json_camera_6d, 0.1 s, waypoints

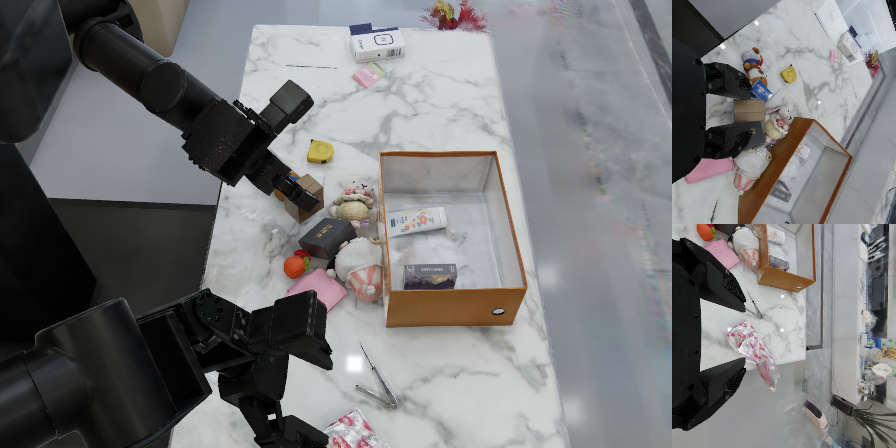R -3 219 740, 62 50 61, -5 80 -60, 82. L -61 -55 1045, 39 26 88, 64 61 -46, 42. Camera 911, 0 -60 -80
{"right": {"position": [-0.003, 0.219, 0.740], "rotation": [0.783, -0.343, -0.520, -0.049, 0.798, -0.600], "gripper": 0.082}, "left": {"position": [-0.061, -0.055, 1.045], "rotation": [0.663, -0.745, -0.073, 0.639, 0.614, -0.463], "gripper": 0.042}}

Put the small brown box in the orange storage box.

{"right": {"position": [-0.003, 0.219, 0.740], "rotation": [0.782, -0.341, -0.521, -0.050, 0.800, -0.598], "gripper": 0.082}, "left": {"position": [-0.068, -0.065, 1.025], "rotation": [0.668, -0.740, -0.074, 0.633, 0.618, -0.465], "gripper": 0.031}}
